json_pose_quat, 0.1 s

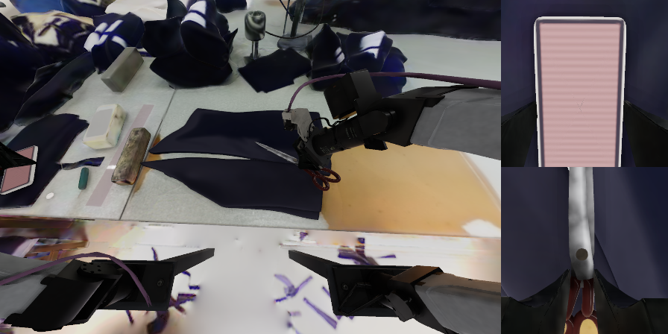R 311 -151 70, 22 44 -87, 85 -52 -5, 23. L 305 808 34, 59 31 -75, 48 -88 2, 84. Camera 104 1 451, 44 1 -90, 2 -100 -1
{"right": {"position": [0.311, -0.151, 0.070], "rotation": [0.147, -0.845, -0.469, -0.209], "gripper": 0.023}, "left": {"position": [0.305, 0.808, 0.034], "rotation": [0.081, -0.904, -0.236, -0.346], "gripper": 0.084}}

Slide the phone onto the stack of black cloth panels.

{"right": {"position": [0.293, -0.097, 0.096], "rotation": [0.180, -0.773, -0.565, -0.227], "gripper": 0.000}, "left": {"position": [0.310, 0.815, 0.037], "rotation": [0.084, -0.899, -0.231, -0.364], "gripper": 0.070}}
